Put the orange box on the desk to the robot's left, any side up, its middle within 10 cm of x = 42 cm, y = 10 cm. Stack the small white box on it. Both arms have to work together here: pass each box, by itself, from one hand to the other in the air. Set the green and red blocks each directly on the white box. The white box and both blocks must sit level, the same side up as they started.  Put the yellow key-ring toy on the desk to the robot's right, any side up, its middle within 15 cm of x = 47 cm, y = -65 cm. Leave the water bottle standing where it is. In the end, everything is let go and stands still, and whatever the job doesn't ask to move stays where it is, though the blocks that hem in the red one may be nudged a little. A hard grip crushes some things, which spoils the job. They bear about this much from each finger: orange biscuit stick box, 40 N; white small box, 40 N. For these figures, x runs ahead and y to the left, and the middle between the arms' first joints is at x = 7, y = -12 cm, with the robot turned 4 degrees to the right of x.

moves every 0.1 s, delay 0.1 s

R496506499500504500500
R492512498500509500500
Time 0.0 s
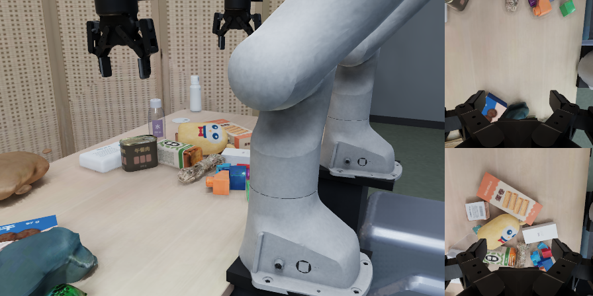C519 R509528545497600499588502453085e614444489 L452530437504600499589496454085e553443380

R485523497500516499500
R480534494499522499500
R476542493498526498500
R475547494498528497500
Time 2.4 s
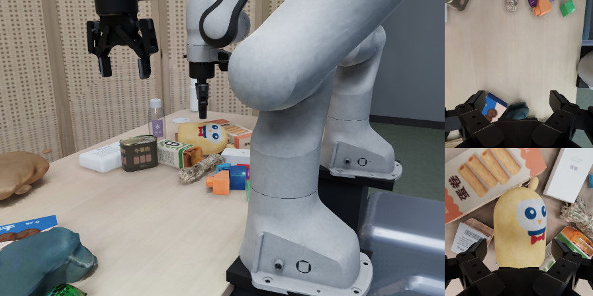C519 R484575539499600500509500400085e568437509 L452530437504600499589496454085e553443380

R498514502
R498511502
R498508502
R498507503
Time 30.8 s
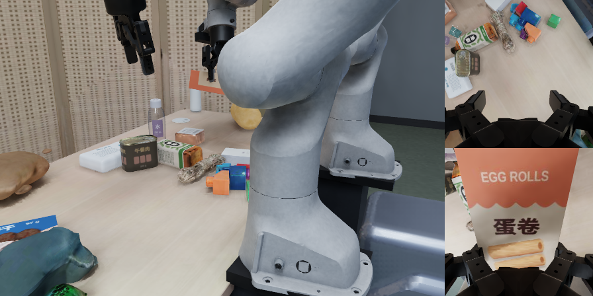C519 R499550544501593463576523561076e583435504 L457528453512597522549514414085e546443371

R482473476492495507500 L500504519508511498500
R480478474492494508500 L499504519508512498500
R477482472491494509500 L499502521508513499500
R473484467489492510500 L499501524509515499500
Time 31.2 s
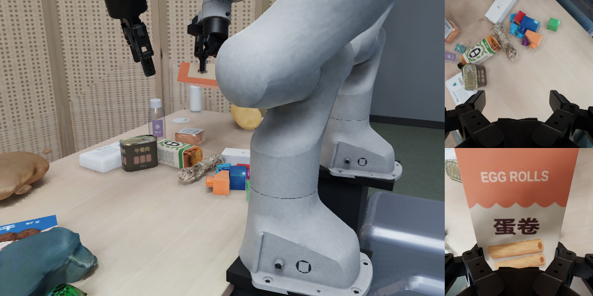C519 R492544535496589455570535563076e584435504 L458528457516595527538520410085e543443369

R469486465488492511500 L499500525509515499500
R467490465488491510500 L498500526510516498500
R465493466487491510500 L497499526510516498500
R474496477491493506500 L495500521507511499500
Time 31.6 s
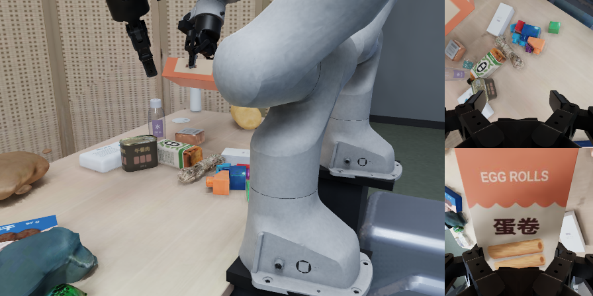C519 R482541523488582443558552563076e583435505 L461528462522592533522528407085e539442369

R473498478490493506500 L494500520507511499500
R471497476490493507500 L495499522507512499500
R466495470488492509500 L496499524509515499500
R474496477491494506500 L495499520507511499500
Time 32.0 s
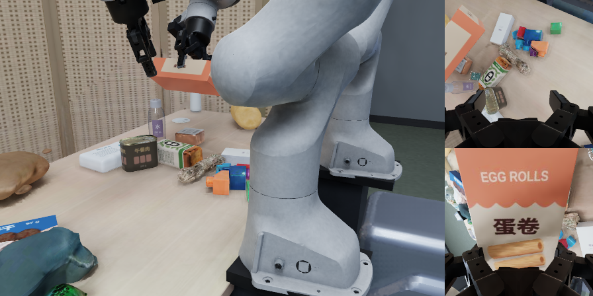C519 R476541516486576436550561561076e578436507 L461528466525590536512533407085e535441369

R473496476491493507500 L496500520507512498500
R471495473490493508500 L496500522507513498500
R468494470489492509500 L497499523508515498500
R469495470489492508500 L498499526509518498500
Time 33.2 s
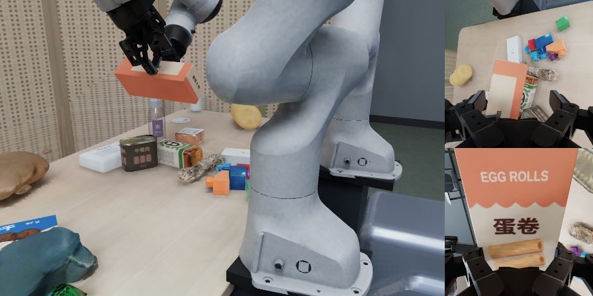C519 R460541500483560422531579553076e564438513 L464527480544580540472554421085e521438378

R498495498 L496500518506511498500
R498495498 L496500515504508499500
R498495498 L495500514504508499500
R498495498 L496499515505508499500
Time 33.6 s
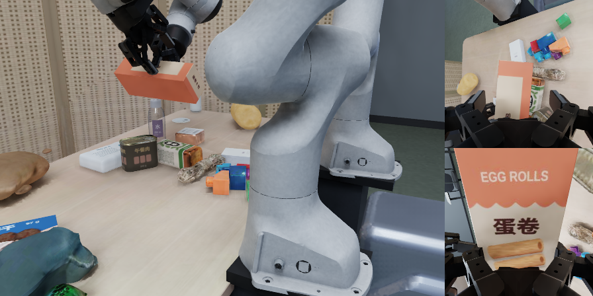C519 R460541500483560422531579553076e564438513 L465527483548579539465558426085e518437381

R498496499 L496499514504507498500
R499498500 L495500511503505498500
L495501509502503498500
L495501508
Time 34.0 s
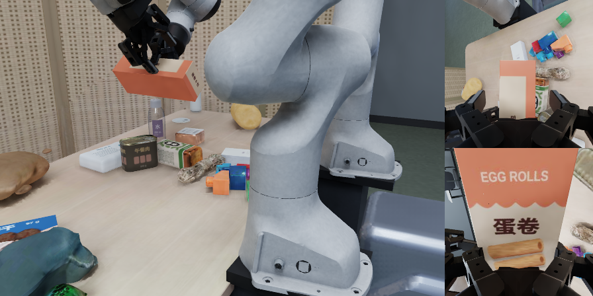C519 R459539500484559421530579553076e564438513 L465526485551577538461560430085e516437384

R501501501 L495500507
R501501501 L495500507
L495500507
L495500507
R501501501 L495500507
R501501501 L495500507
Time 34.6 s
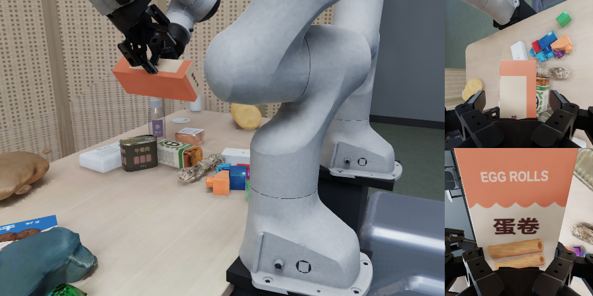C519 R459539500484559421530579553076e564438513 L465526485551577538460561431085e516437385

R501500501 L495501506
R501500501 L496501504
L498501503
hold
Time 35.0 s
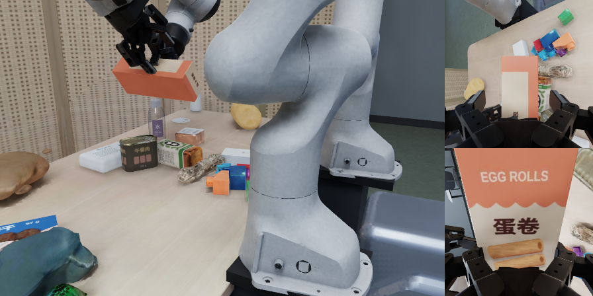C519 R459539500484559421530579553076e564438513 L464527487552576538461561432085e515436387

hold
L502498499
R502501501 L502498498
R502501501 L502498498
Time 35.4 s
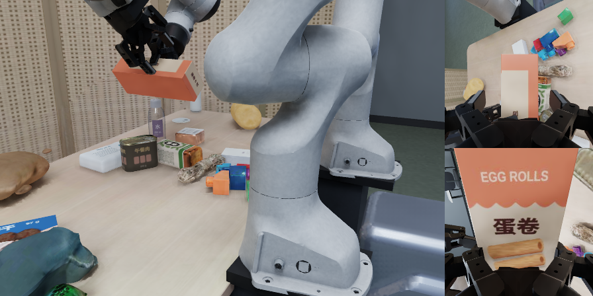C519 R459539500484559421531579552076e564438513 L464527487553576538461561432085e514436388

R502501501 L502498498
R502501501 L501498498
L501498498
L501498498
L502498498
L502498499
L502498499
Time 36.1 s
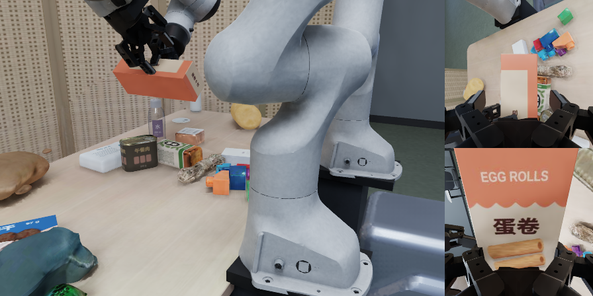C519 R459540500484559421531579553076e564438513 L464527487553576538461561431085e514436388

L502498499
L507507501
L512515504
L518523508
L521531512
L520532512
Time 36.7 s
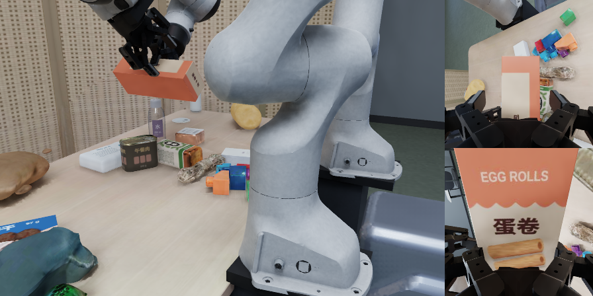C519 R459540500485559421531579553076e564438513 L467530489554575539461563432085e514436388

L517531511
L511523507
L505516504
L502510502
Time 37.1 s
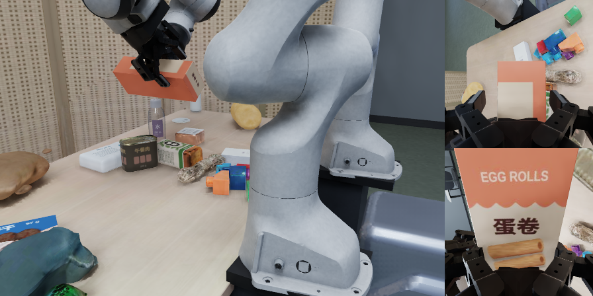C519 R459540500485559421531579553076e564438513 L471536491554575538461562432085e514436390

L500507501
L501507501
L501507501
L501507501
L501507501
L501507501
L501506501
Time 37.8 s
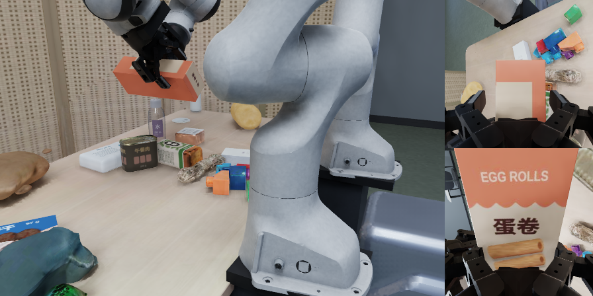C519 R459540500485559421531579553076e564438513 L471536491553575538461562432085e514436391

L502505500500499501465
L501502499500499501465
L500501499500500500468
L500500499500500500484
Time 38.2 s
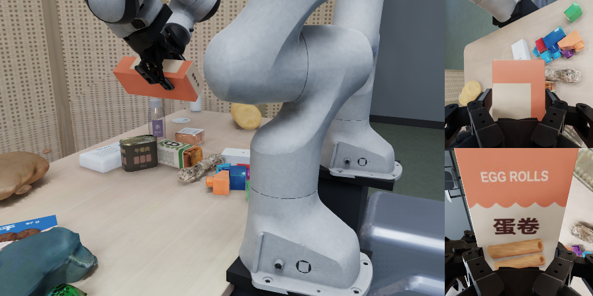C519 R459540500485559421531579553076e564438513 L471538492552576538461562432059e514436391

hold
hold
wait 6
R499499499500501501509
R499499499500501501509
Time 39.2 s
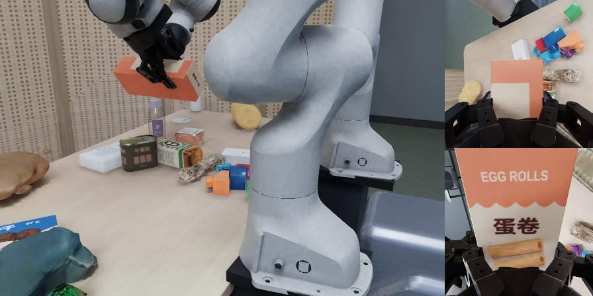C519 R459540500485559421531579553076e564438513 L472538492552576539461562432051e514436391

R499499499500501501509
hold
hold
hold
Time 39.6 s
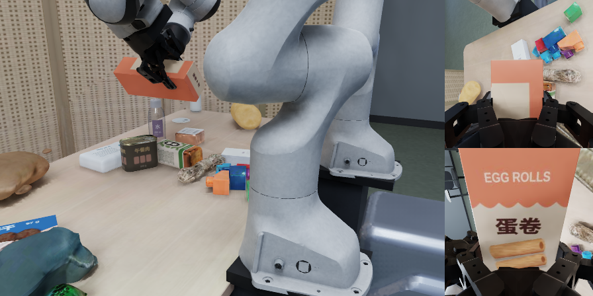C519 R459539500485559421531579553084e564438513 L472538492552576538461562432051e514436391

hold
hold
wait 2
R502496507
R504490515
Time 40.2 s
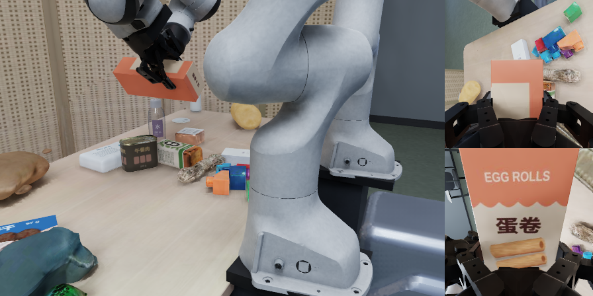C519 R459539500484559421531579553084e564438513 L471538491552576539461562432051e514436391

R505482525
R507475534
R512471542502498498491
R516471547504496497491
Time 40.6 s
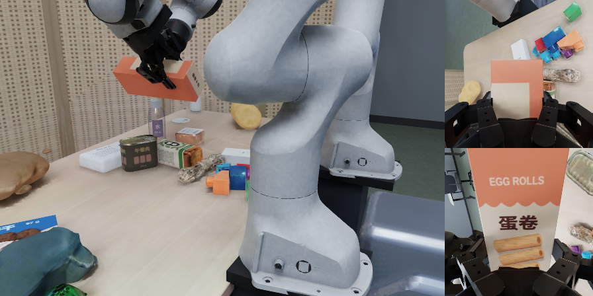C519 R460536505482559421531580552084e566437513 L471538491552576539461562432051e514436391

R516475544505496496492
R522493535511494492500
R528511525516491488500
R533524517520489485500 L498501497498496500500
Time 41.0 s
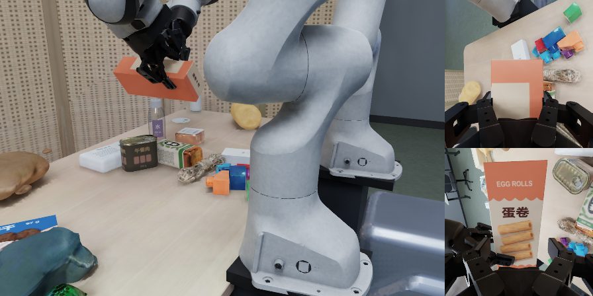C519 R464530516485564424532576557076e569437513 L472538491553576538461562432051e514436391

R534529513522488484500 L497503495496492499500
R534530512523489484500 L495507490493485499500
R534531513524489484500 L495510486490480498500
R535531514525489485500 L495513482489477499500
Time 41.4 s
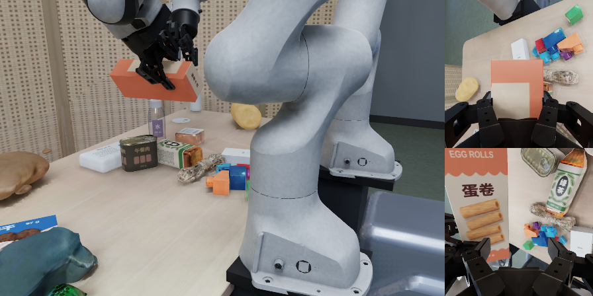C519 R473537519503578438535558574076e570437512 L470539491551577539467559426051e514436391

R536531515525489485500 L496513479488475499500
R536530515525490485500 L497512477488475499500
R536530516525490485500 L497511476488475499500
R535533514524490487500 L497510477488477500500
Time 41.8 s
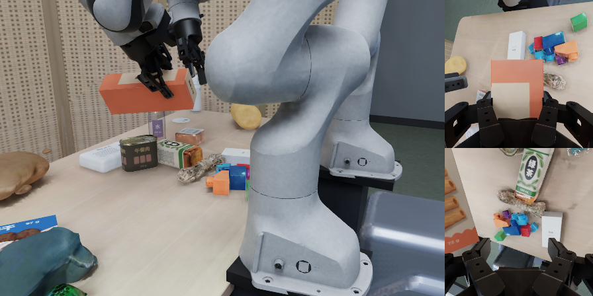C519 R483546521521588458534534588076e570436510 L468543487544580541489551414051e516436388

R534537513522491488500 L497509478489478501500
R530535511518492490500 L498507481491482501500
R527538508515493492500 L498507483492484501500
R523541507512494493500 L498506483492485501500
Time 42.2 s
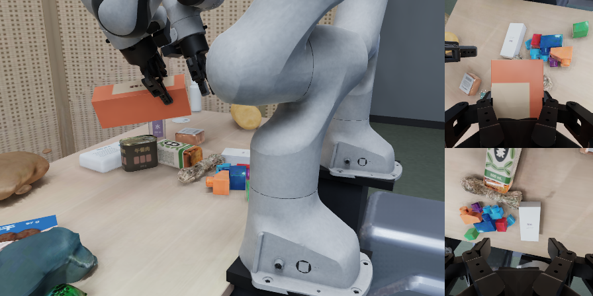C519 R492556522534591477530513594076e570436508 L466546482538583541509541409051e519436385

R521545506510495494500 L497507483491484501500
R516538506508496495500 L498505486493488502500
R513540504506496496500 L498505486493487502500
R511543502505497497500 L498506485492486502500
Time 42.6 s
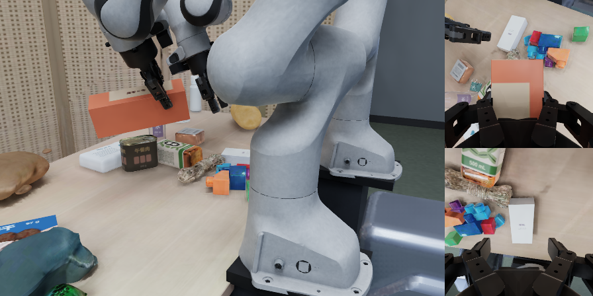C519 R499568521538591485528504596076e568437508 L465549479534585540523534409051e521436384

R512547500504497497500 L497507483491484502500
R509538502503497497500 L498504486494489502500
R509536502503497497500 L497505484493486502500
R507534502503497497500 L496507482491482501500
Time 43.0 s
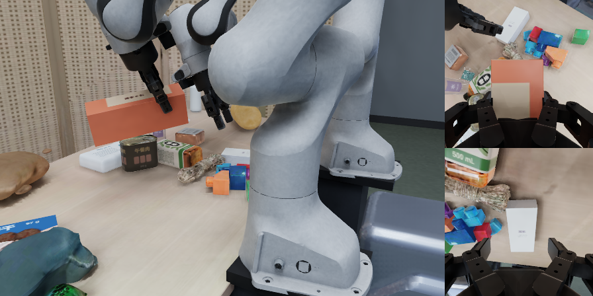C519 R502577519538591486528503596076e564438510 L464551477530587538534528410051e523436384

R504526503503497498500 L495510479488478501500
R502518504503497497500 L495511477487476501500
R500511506503497498500 L495511477487476501500
R498507507503497498500 L495511477488476501500
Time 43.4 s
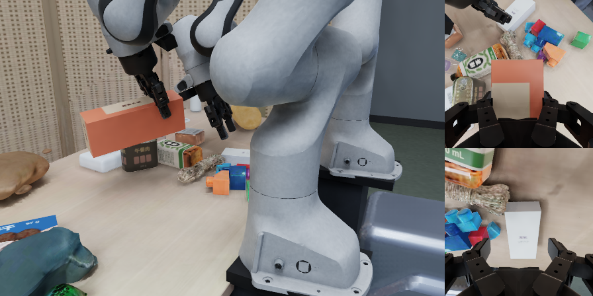C519 R504584518539591486528503596076e560439511 L462555472524591533556515418051e525436385

R498505507502497498500 L494512477488476501500
R498505507502497498500 L494513477488475501500
R498505507502497498500 L494523478488477501500
R498505507502497498500 L495534481489480501500
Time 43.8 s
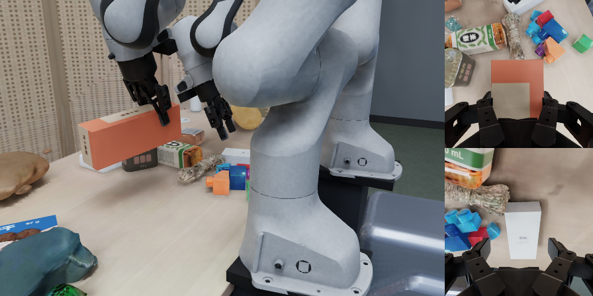C519 R504584518539591486528503596076e560439511 L461558467520594528572505431051e526436386

R498505507502497498500 L495537484491485501500
R498505507502497498500 L495543488492490501500
R498505506502498498500 L495544493494494501500
R497504504 L495542497496496501500
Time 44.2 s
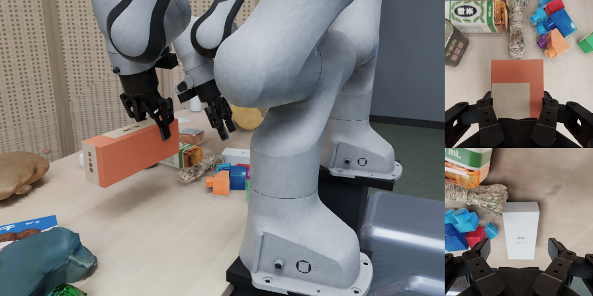C519 R504584519540591488526501596076e559439511 L461567462516596524582501442051e525436390

R497503503 L496538501497496501500
R497502502 L498532503
R497501502 L499523504
R498500502 L499518504
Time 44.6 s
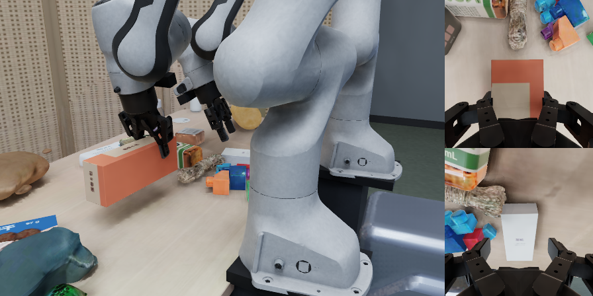C519 R504585519541591489526501597076e558440512 L460577461515596521584498446051e518436397

R498500502 L498515505
R498500502 L497514505
R498500502 L497515505
R498500502 L497516504
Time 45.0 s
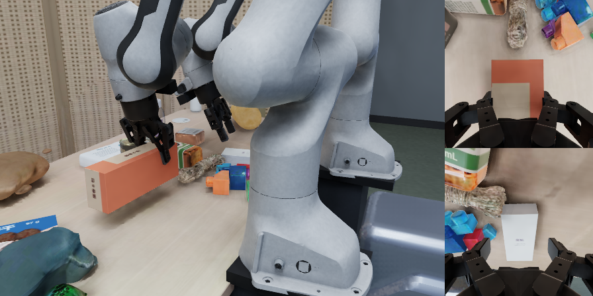C519 R504585519541591489526500597076e558440512 L460579461515596522584499446051e516436400

R499500502 L497516504
L497515504
L496512504
L495509504
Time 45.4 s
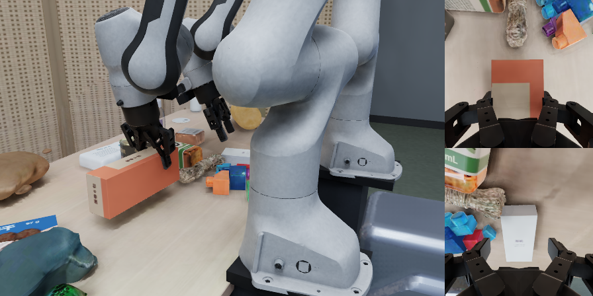C519 R503585519541591489526500597076e557440512 L461583461516596522584498446051e514436402

L495506505
L495505505
L495504505
L495504505
L495504505
L495504505
L495504505
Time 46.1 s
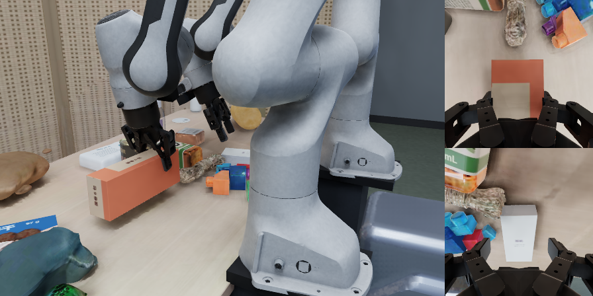C519 R503585519541591489526500597076e557440512 L461583460515596522584499446051e513436403

L495505505
L496504503
L497504502
L498502501
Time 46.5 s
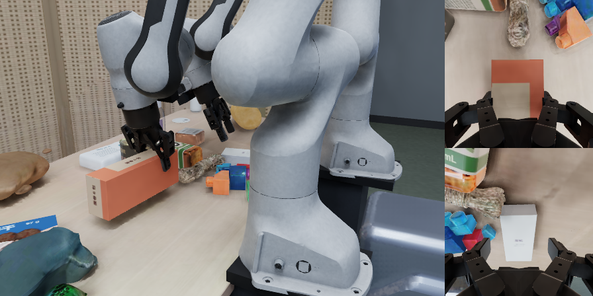C519 R503585519541591489526500597076e557440512 L460584462514597522584500446051e512437405

L498501500
hold
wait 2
R500508499 L499506501
R500515498 L499512501
